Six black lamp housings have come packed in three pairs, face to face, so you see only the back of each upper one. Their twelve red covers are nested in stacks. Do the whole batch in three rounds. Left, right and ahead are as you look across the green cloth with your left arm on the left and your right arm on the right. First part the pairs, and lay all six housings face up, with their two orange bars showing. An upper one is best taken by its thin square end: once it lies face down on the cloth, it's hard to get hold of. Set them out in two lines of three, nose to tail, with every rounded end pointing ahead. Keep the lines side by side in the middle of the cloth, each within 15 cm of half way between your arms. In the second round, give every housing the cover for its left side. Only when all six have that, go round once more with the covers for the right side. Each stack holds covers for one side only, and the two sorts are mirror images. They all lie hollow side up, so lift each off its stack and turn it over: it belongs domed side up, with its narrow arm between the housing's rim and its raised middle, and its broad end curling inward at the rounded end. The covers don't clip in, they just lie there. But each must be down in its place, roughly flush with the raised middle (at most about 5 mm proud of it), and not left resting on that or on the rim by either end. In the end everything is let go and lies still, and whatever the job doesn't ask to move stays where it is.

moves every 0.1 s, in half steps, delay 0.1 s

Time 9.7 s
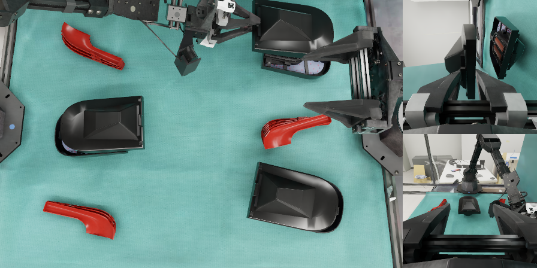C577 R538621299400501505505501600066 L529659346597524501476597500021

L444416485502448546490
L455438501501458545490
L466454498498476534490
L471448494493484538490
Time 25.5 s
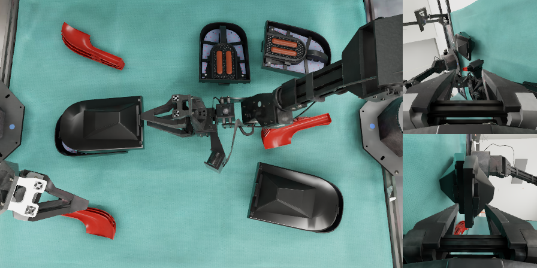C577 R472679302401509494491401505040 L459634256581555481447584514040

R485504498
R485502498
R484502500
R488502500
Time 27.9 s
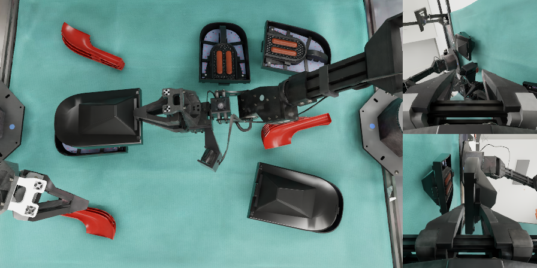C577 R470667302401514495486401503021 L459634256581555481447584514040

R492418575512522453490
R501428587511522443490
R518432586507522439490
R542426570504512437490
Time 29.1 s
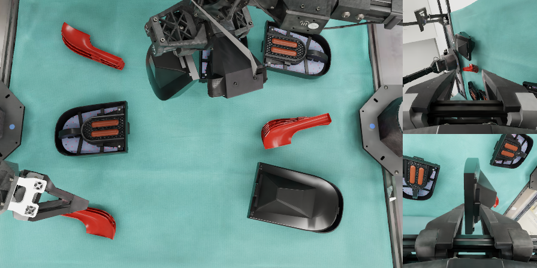C577 R496636323466594504413470461021 L459634256581555481447584514040

R529486567536444456490
R519504565540448454490
R514514562541452452490
R503530553547458449490
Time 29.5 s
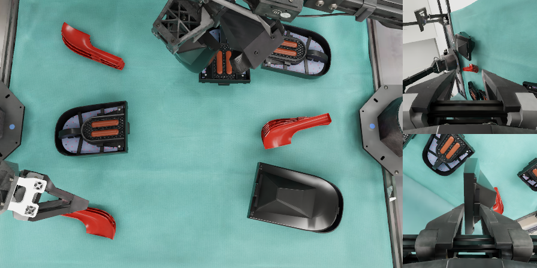C577 R499635333488598517429504429021 L459634256581555481447584514040

R495538539553460448490
R479544520561464453490
R467544508567468456490
R456540495571468464490
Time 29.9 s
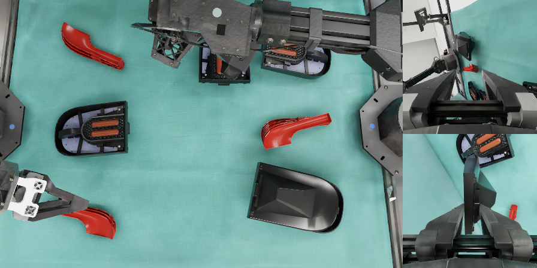C577 R496644339511586550458550424021 L459634256581555481447584514040

R449534483574464470490
R443538470576460476490
R442550460575460478490
R454572465560468483490
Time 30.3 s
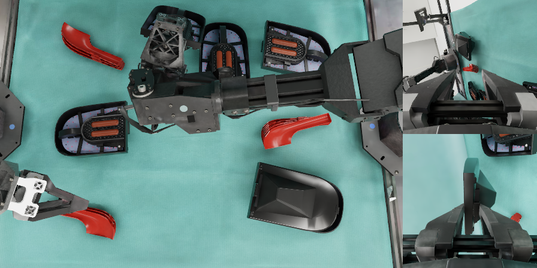C577 R486651334508560579480579442021 L459634256581555481447584514040

R465584474545474488490
R483572494526486492490
R495554509515494495490
R501520514511498497490
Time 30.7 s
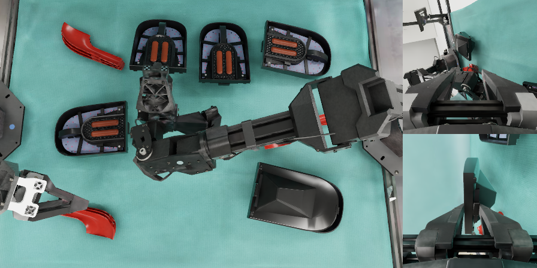C577 R480667328499542591492590458021 L459634256581555481447584514040

R503500514508500498490
R504488512508500498490
R504484512507500497490
R504484512507500497490
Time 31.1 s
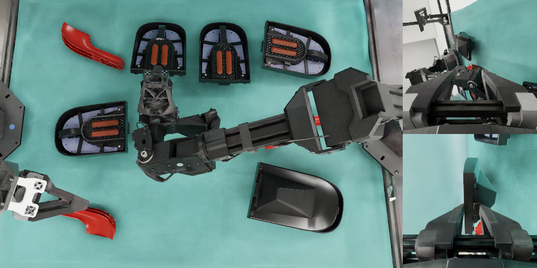C577 R479670328499541591492591459021 L459634256581555481447584514040

R504484512507500497490
R504486509505500499490
R505488508
R501490505
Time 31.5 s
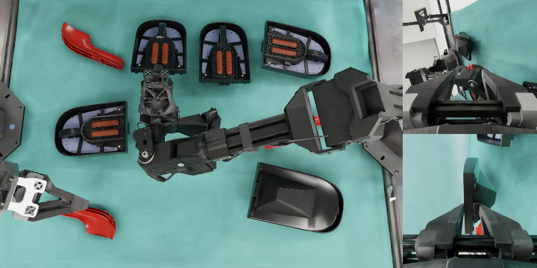C577 R480670329499539592494592461021 L459634256581555481447584514040

R500488504
R499488502
R499490502
R499490502
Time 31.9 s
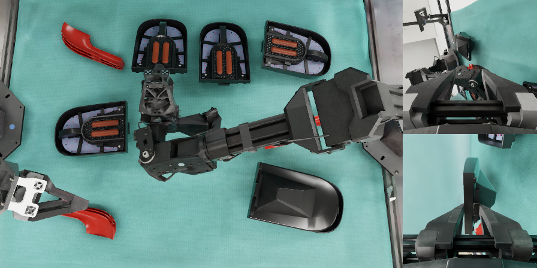C577 R480670329499539592495592461021 L459634256581555481447584514040

R499492502
R500496500
hold
hold
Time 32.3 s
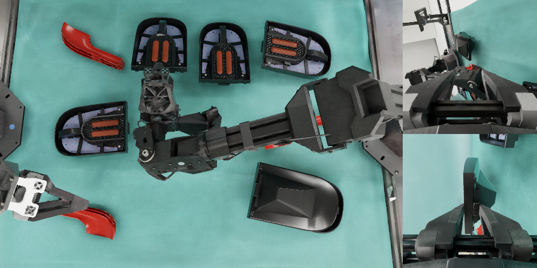C577 R480668329499539592494592461021 L459634256581555481447584514040

hold
R501514505
R503528511501500498490
R505540515
R505546515
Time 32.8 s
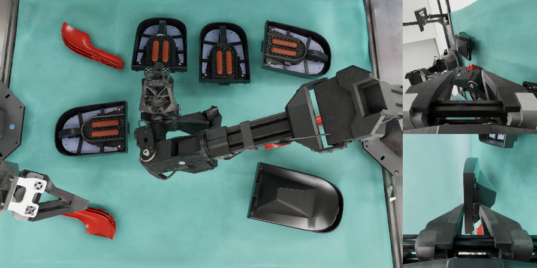C577 R480669330498539592493592461021 L459634256581555481447584514040

R506552513
R505550508
R504550505501500494490
R505548503501500494490
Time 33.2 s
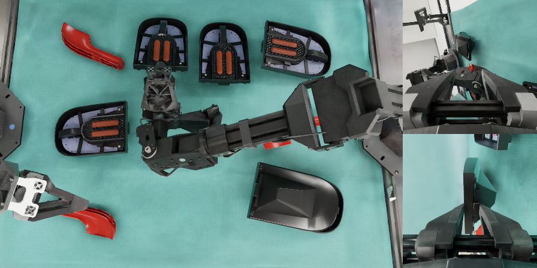C577 R480673332498539592492592461021 L459634256581555481447584514040

R505544503
R505538503
R505534503
R505534503498502496490
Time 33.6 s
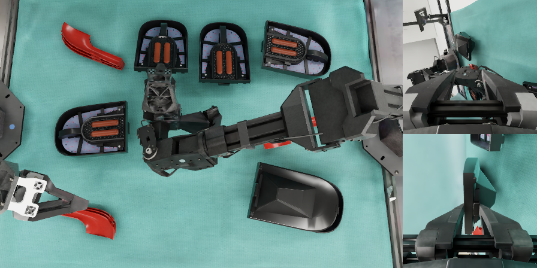C577 R480675332498539592493592461021 L459634256581555481447584514040

R504532505
R504534505496500495514
R506534506493500496511
R506534506491502495528
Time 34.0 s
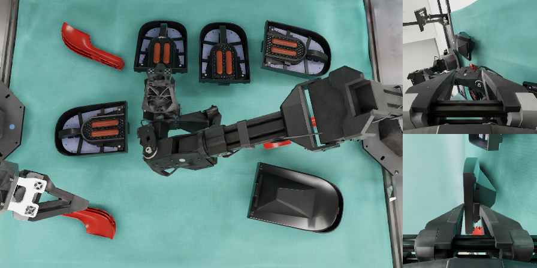C577 R480676332497540592493591460026 L459634256581555481447584514040

R507532507491502495518
R506528509491502495527
R505526508491502495518
R506522506493502496510
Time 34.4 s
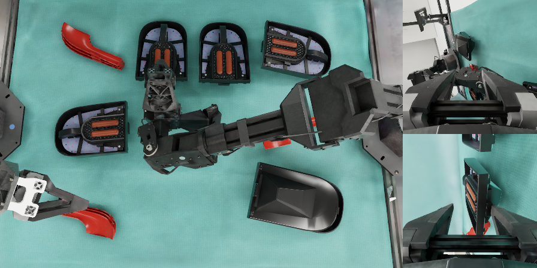C577 R480679332498544590494590456065 L459634256581555481447584514040

R505518503
R504516500
R505516499
R505514499
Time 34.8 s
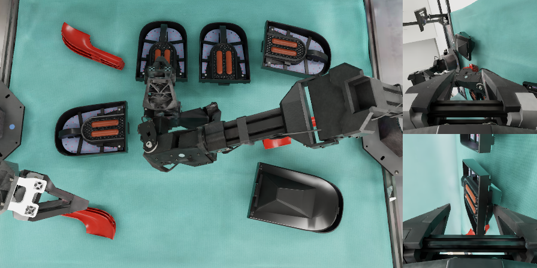C577 R480679333498545589494589455066 L459634256581555481447584514040

R504512500
R503510499
R502508501
R502508501
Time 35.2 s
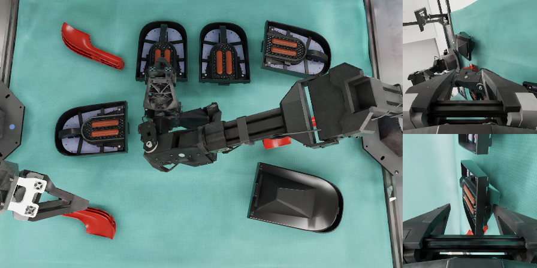C577 R481680333499546589494589454066 L459634256581555481447584514040

R502508501
R500506500
R500506500
R503506499
R500506500
R500504500
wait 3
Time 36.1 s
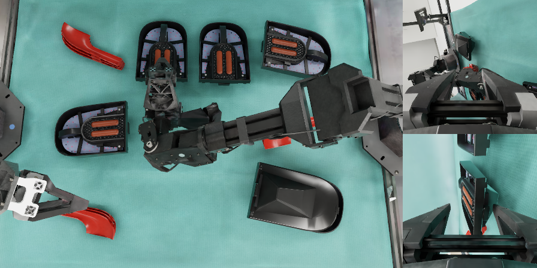C577 R481681333499546589495589454066 L459634256581555481447584514040

R499494486
R501488472
R500464451
R497442428
R495396427 L511516478500508504500
R496356441498500508500 L522534460499518509500
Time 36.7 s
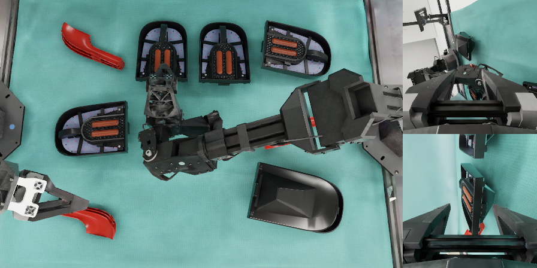C577 R482678327502545589498589455066 L459634256581555480447583514040

R515350483488516530500 L554548435491528511500
R534368521478532548500 L578554419481534507500
R552416546472544558493 L609548433474528496500
R564456565471552559493 L629536450467520485500
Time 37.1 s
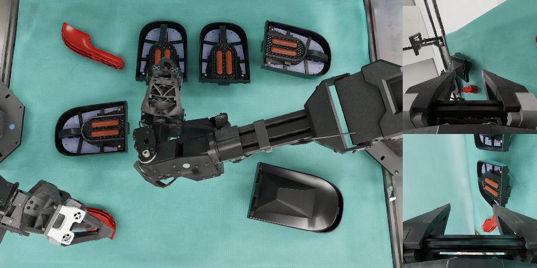C577 R485658324503552585478583449065 L468645245573559465445581522040

R569484563473556556492 L634522488472506473500
R545490537483536536500 L596504507479496478500
R547492531483536536500 L603498527477486472500
R557496525480544544500 L613500553481480465500
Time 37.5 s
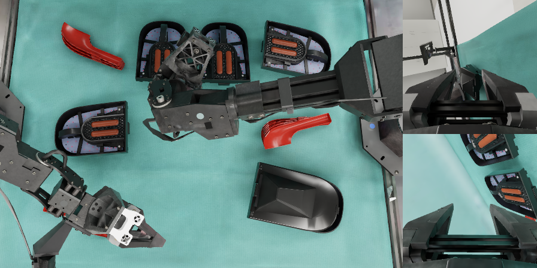C577 R497657335510566575439563452056 L489651242577544454458589514040

R570498531478556552500 L625502579486472461500
R576498537479562550493 L613510595492468463500
R576502532480564549493 L599518598497466463500
R574502521481566547493 L580536588500470469500
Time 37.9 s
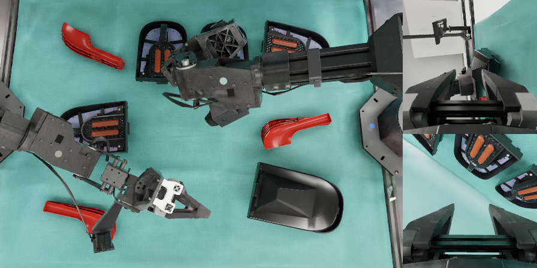C577 R511658340514577562410536475050 L508657257591525466476597507040

R574504513481566547500 L567550578499472474500
R573504507482568545495 L549558551500482481500
R572504504483570543500 L535558526500490488500
R570506500483572539494 L522532511498494492500
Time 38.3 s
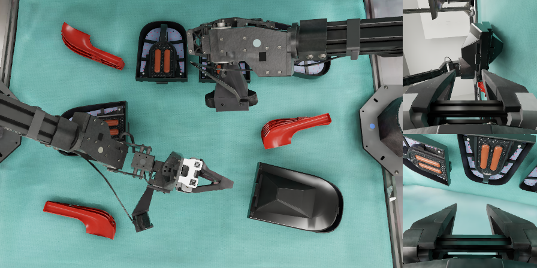C577 R523660342515586550401512508044 L516669266596517477484598506040

R570508496483572539500 L513506506498496492500
R567510489484572537495 L508486502498498492500
R564510487485574536500 L506480501499498495500
R560510485485576533495 L505478503
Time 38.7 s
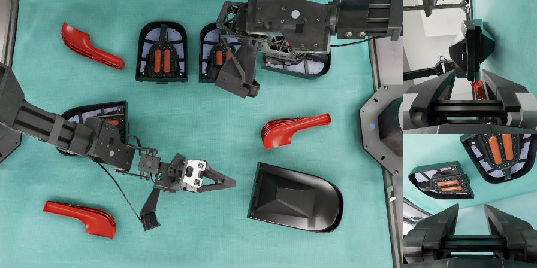C577 R536662341514592536413493550038 L518674267596516479485599506040

R560510483484576530500 L505478503
R556512480484578530495 L503478502
R554514477485578528500 L503478502
R551514475483578527495 L503478502
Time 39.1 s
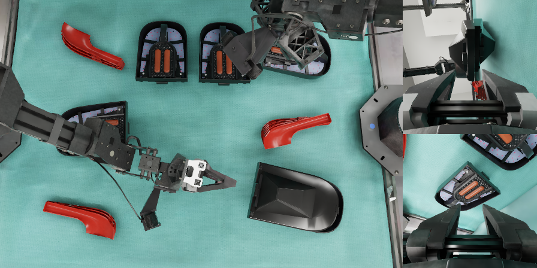C577 R546664337510597523447486584032 L518674267596516479485599506040

R549514474484578526500 L503480499
R544526473483580525495 L503480499
R543538472482580522500 L503484499
R528556477486558515500 L501490498
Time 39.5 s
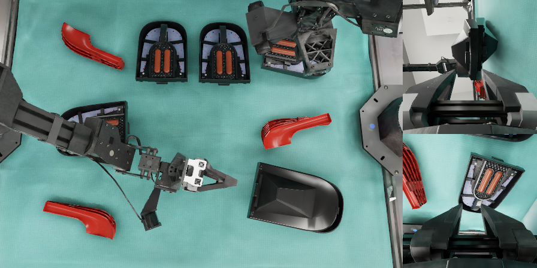C577 R554667333504599512493488599026 L518672267597515479486599505040

R515566483491536511500 L500494500
R503548490494518506500
R500528493496510502500
R499514495496506500500
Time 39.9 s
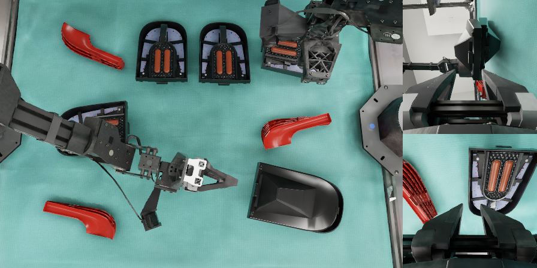C577 R557674330499600508513492599026 L519671267597514479487599505040

R499512495497506498500
R498510496497506498500
R498510496497506498500
R498508496
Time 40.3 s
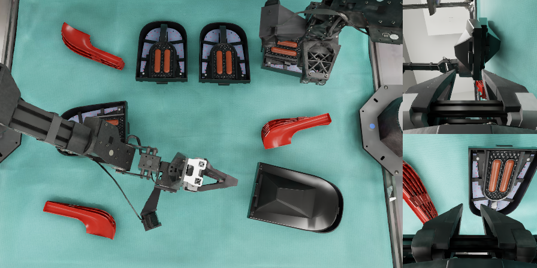C577 R557675330500600507515493599026 L519671267597514479487599505040

R497504498
hold
hold
hold
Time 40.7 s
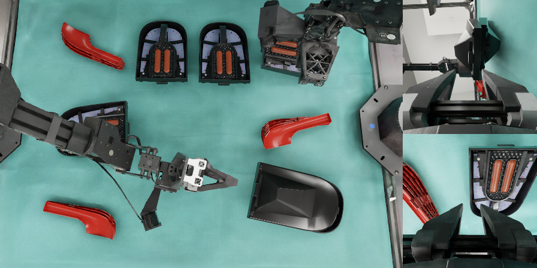C577 R557676330500600506516494598026 L519671267597514479487599505040

hold
L511506497500494500500
L521510492503486499500
L528516484503480499500
L525530475503482502500
L521530473502484504500
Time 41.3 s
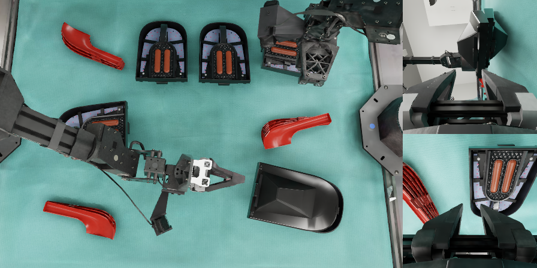C577 R557676330500600506516494598026 L523670267599512490489599506040

L519528481502488504500
L513528487501492503500
L511526486501492503500
L510524483503492502500
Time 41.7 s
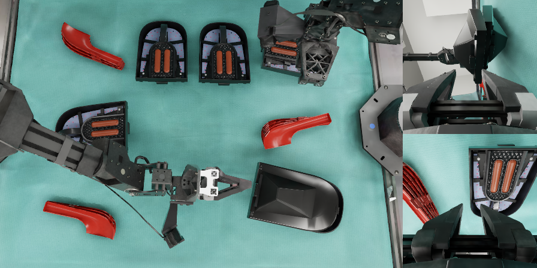C577 R557676330500600506516494598026 L526672267599512497488599506040

L512522480503492502500
L512524480502492501500
L508520484
L502520485
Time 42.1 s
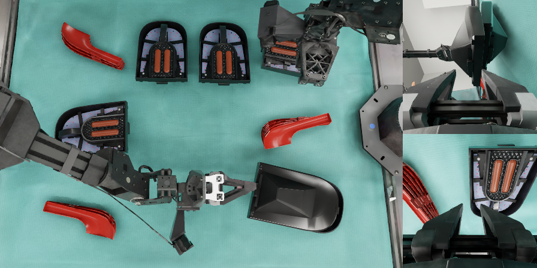C577 R557676330500600506516494598026 L528673266599512504488599506040

L499516486
L498516487
L498516487
L498518487
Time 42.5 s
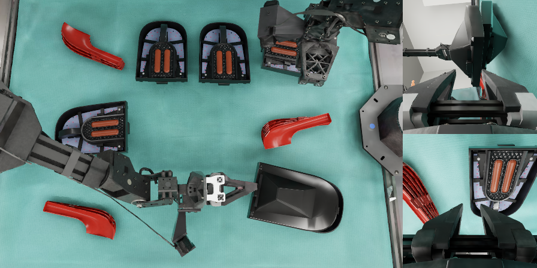C577 R557676330500600506516494598026 L528673266599512504488599505040

L500512488
L500506493
L499502497
hold
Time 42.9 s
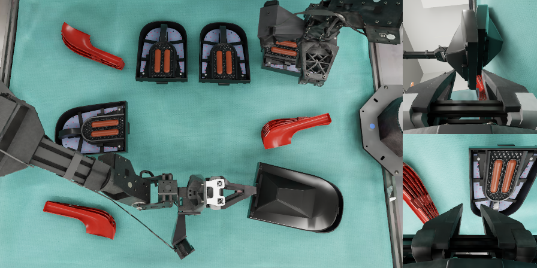C577 R557676330500600506516494598026 L528675264599512503488599506040

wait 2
L506502501
L512504500
L512504503
L512504503
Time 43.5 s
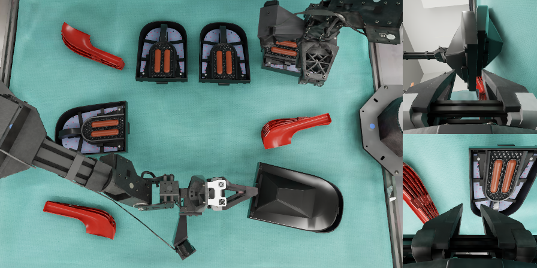C577 R557676330500600506516494598026 L529675264599512503488599506040

L514504504
L510506506
L506502509
L505500510
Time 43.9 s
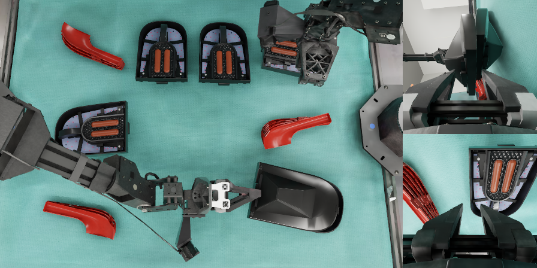C577 R557676330500600506516494598026 L530676263599512503488599506040

L504500512502500501460
L504500512502500501460
L503502511501498503474
L503502511499498502480
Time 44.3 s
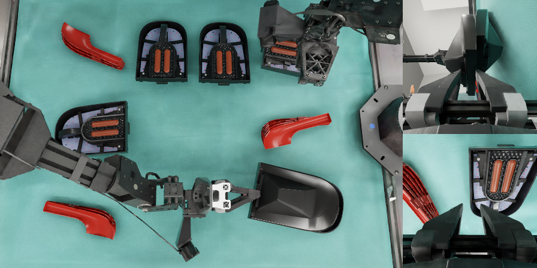C577 R556676330500600506516494598026 L531676262599512502488599507020

L501502510499498502480
L501500510500498500480
L502500508
L502500508
L502500508
L502500508
L502500508
L500500507
L501500505
L500500507
L496482507
L495464504
L488434504
L484404495
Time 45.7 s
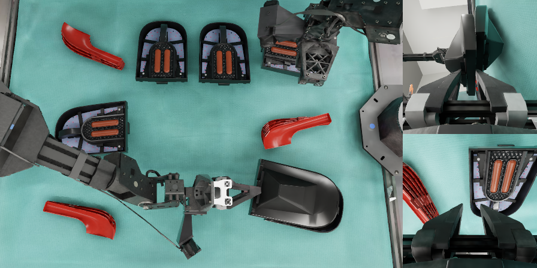C577 R556676330500600506516494598026 L531675265599514504485599507021

L485378467496510500490
L486366442492518502490
L486378412484536518490
L489392388479550534490
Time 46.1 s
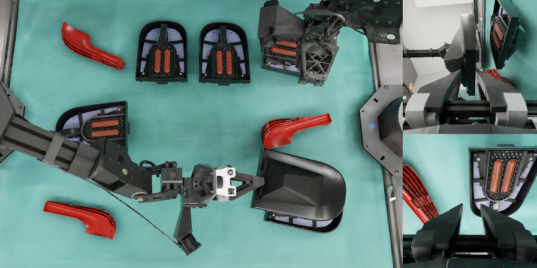C577 R556676330500600506516494598026 L530661266598521501479598504021

L478408393483550548490
L465414411490546555490
L445420455501532559490
L431424493514522562490
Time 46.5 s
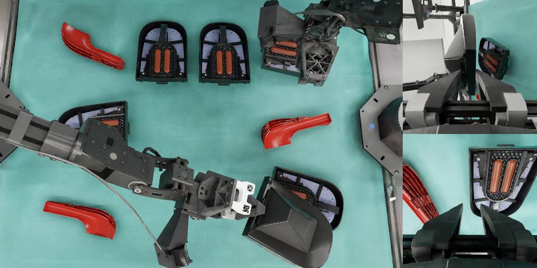C577 R556676330500600506516494598026 L526652254582551474448585503021

L418422542535510559490
L411418570544506555490
L407414586550508549490
L409414592553512544490
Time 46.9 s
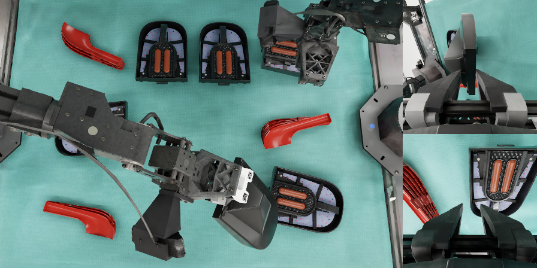C577 R556676330500600506516494598026 L511644266549586487417551522021

L417422583554528538490
L424430571554544535490
L440444548547558531490
L453458530539566528490
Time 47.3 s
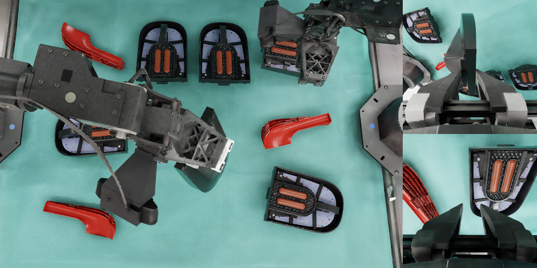C577 R556676330500600506516494598026 L500637281528596506415522548021

L464468518530572528490
L468474514527572528490
L468492511528570536490
L469508509532566540490
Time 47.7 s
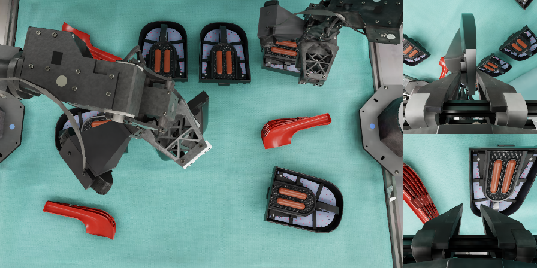C577 R556676330500600506516494598026 L492633288515598515441497581021

L468528499537558546490
L466540491544552550490
L470552472555544548490
L471558463565536544490
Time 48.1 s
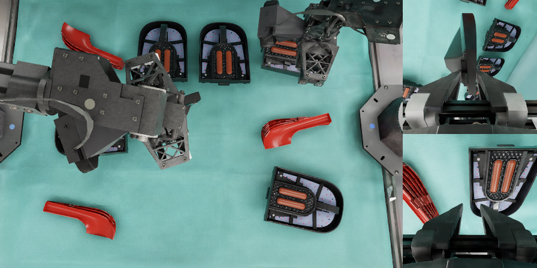C577 R556676330500600506516494598026 L486640292493592538476462589021

L475560452576530532490
L476560448583528525490
L483564440586528513490
L486566435586532505490
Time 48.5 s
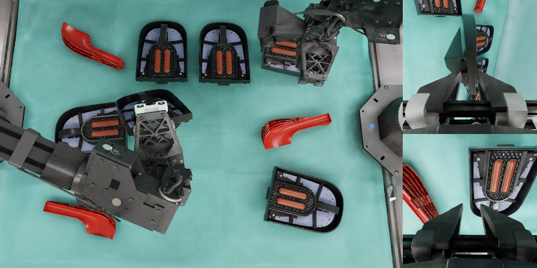C577 R556676330500600506516494598026 L482651287487565574494424565021

L489582442569530502490
L492592451554528500490
L494582468532520501490
L496564479518516501490
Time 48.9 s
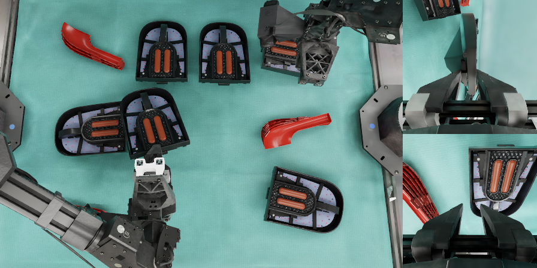C577 R556676330500600506516494598026 L481665282496541591499409541021

L494532482511512502490
L494514480508510502490
L494504480505508503490
L494504480505508503490
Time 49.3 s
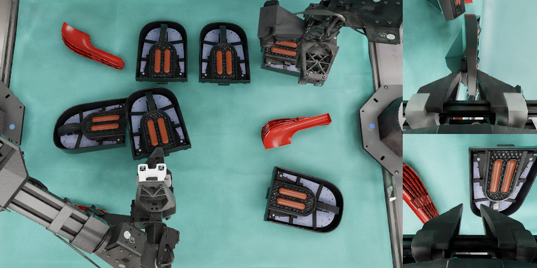C577 R556676330500600506516494598026 L481671283498537593500407537021

L494502480503508502490
L493500477503508502490
L494500480503508502490
L494500482503506502490
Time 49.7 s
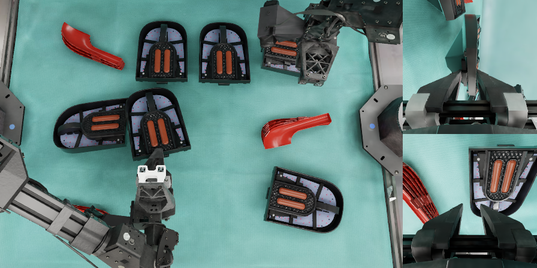C577 R556676330500600506516494598026 L481671281499536593501407536021

L496500491
hold
L501498505
L501498505
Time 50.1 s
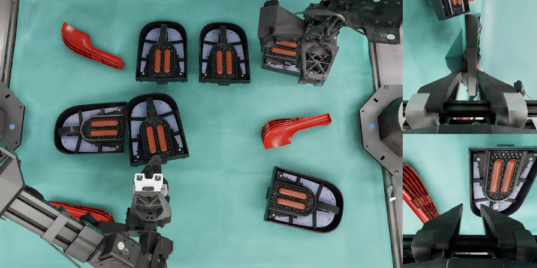C577 R556676330500600506516494598026 L480672279501536593502407536021

L501496505
L501496505
L502496504
L502498504
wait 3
